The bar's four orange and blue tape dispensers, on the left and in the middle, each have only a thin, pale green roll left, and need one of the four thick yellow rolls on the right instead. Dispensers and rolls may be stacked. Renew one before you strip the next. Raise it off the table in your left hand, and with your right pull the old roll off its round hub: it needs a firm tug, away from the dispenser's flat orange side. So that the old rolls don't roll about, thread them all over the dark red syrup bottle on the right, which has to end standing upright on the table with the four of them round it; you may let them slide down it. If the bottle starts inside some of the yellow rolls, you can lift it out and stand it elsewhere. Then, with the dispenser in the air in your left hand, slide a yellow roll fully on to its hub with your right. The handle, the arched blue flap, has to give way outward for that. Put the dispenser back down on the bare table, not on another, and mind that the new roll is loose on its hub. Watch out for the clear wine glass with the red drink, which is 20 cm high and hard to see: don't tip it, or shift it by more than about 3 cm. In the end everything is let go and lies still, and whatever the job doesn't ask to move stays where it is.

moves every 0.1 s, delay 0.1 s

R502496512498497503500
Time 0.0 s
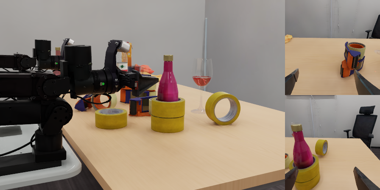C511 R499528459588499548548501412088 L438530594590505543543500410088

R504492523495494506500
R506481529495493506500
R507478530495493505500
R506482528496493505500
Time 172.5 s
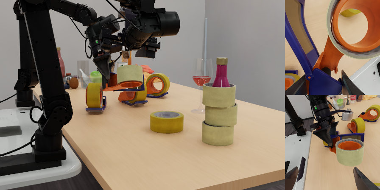C511 R479513492464539585593519531087 L465538525530586459494459409046

L485482487489519491490
L485483488490517492490
L489486490491514493490
R498501504 L495489493494508495490
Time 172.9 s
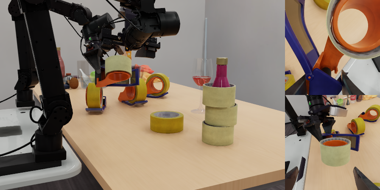C511 R479513492464539585593519531087 L460534523527579444472451417046

R497503507 L498493494496504497490
R497503508500499500500 L500494495497502498490
R498503507 L500494495497502498490
R497504506 L500494495497502498490
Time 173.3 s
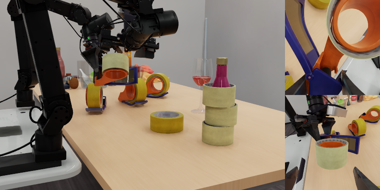C511 R478514494463539584593519532087 L459533522526577442469450419046

R497505506499499500500 L500494495497502498490
R498504505 L501494496497502498490
R500503503 L501496498
R501503501 L500498499
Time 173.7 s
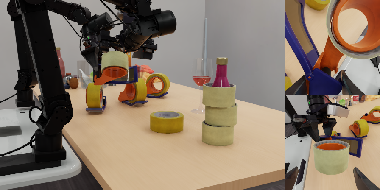C511 R477514496461538584592519534087 L459532521526575440467448421046

R501503500
R501503500
R501503500
R501503500
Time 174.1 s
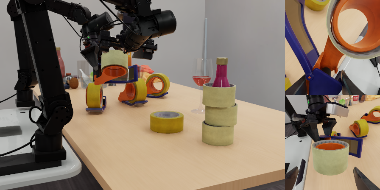C511 R477515496461538584592519534087 L459531521526575439466448422046

R500502500
hold
hold
hold
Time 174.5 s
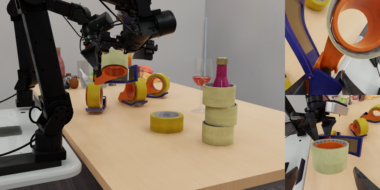C511 R477515496462539584592519533087 L459531521526575439466448422046

hold
R499504507501499500500
R497508513
R496510519501499501500
R496510520
R498506515
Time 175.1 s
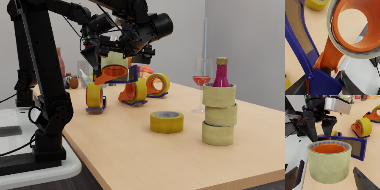C511 R475519501460538583591520535087 L459531521526575439466448422046

R499504512
R497504512
R496504512
R499501507
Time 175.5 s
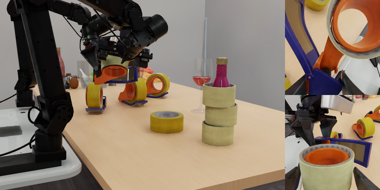C511 R473522506459539583591521535087 L459531521526575439466448422046

R500500506
R499501506
R498501507
R498501507
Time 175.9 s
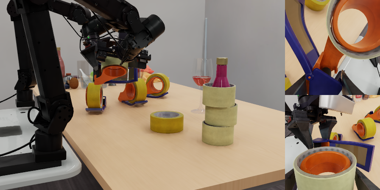C511 R472523508460539583591521535087 L459531521526575439466448422046

R498502507
R499501506
R500500504
R501499502
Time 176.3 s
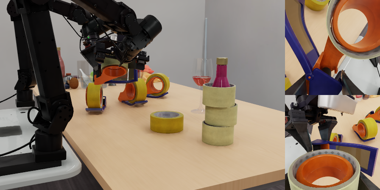C511 R471523511460539583591520535087 L459531521526575439466448422046

hold
hold
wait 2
R501499500501500499460 L500500500500500500540
R501500500501500499460 L500500500500500500540
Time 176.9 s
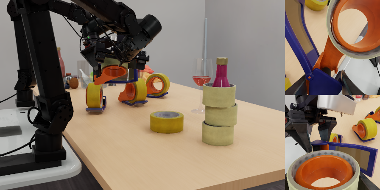C511 R471524511460539583592520535086 L459531521526575439466448422049

R500499500501499500460 L500500500501499500536
R500496501502499500460 L499502501501499501516
R499496501502499500460 L499503502
R499496501 L499503502
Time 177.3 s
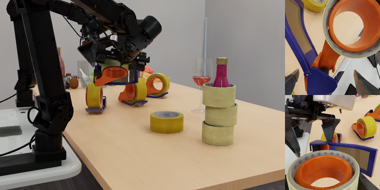C511 R472525511461540583592520534085 L459531521527574438465447422087

R499496500 L499502501
R499497500 L499502501
hold
hold
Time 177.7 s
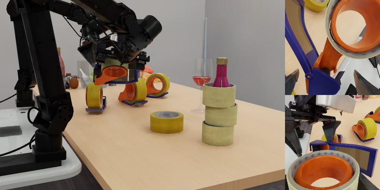C511 R472524511460538583592520535085 L459531521527574439466448422087

R500499500499500501490 L498497503503500498500
L496493505506499496500
R500501500496500503490 L494491505511499491500
R500502500494501505490 L494492504514498488500
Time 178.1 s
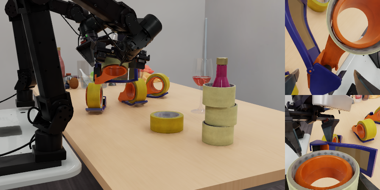C511 R472523511460538583591521535085 L458530523530577443465453419087

R500503501494501505490 L495495503515498486500
R501504501493501505490 L498498502515497486500
R501504501493501505490 L500499500515497486500
R501504500492502505490 L501500499516497485500
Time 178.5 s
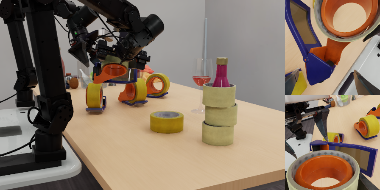C511 R472523511457540581590528534085 L455528523543580459460476411087

R501504500492502505490 L502501499515496485500
R501504500492502505490 L502501499515496485500
R501505500492501505490 L503500500515496485500
R501505500492501505490 L503499500515496485500
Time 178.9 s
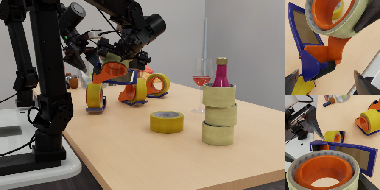C511 R472523512456544578589535530085 L453530522558578476459501409087

R501505500492502505490 L503499500515496484500
R500504499493502504490 L503499500515496484500
R500504500493501505490 L504500500515496484500
R501504500492501505490 L505500500515496484500
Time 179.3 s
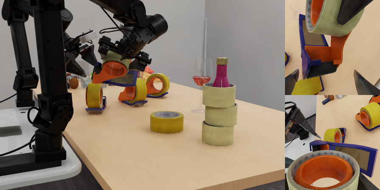C511 R472523512454546576587542527085 L453531521572569492464526410087

R500505499492501505490 L507502501516496485500
R500505499492502505490 L509502501516496485500
R500505499493501504490 L510501502512497488500
R500504499495501503490 L510500502508498491500
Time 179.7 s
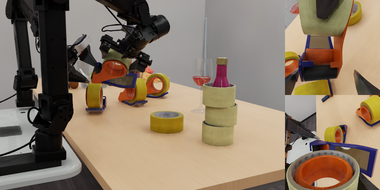C511 R473523512452548573584548523085 L455533521582556506473548417087

R499504499496501502490 L510499502505498493500
R500503499496501502490 L510501502505498494500
R500503499495501502490 L509501502506498494500
R500504499496501502490 L508500502505498495500
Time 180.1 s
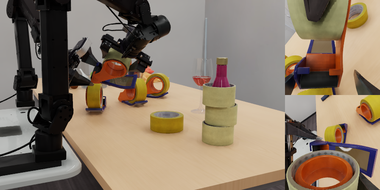C511 R473523512451549572583551522085 L458534521586550510477556420087

R499503499497500501490 L505499502503498496500
R499502499 L503498502501499497500
R500502499 L502498502
L502498502
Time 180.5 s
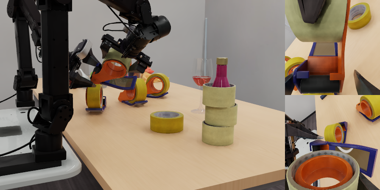C511 R473524512451551571583552520085 L459535521588547512479559422087

L502498502
L501498502
L501498501
hold
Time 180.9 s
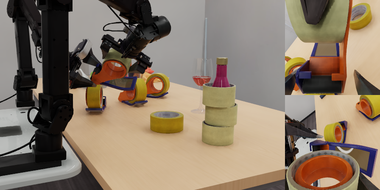C511 R473524512451551571583553519085 L459534521588546512480559422087

hold
hold
hold
L500500500500500500460
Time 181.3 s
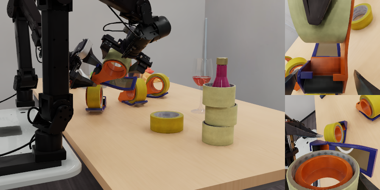C511 R473524512451551571583553520085 L459534521588545513481559422087

L500500500500500500460
L500500500500500500460
L500500499500500501460
L500500499500500500460
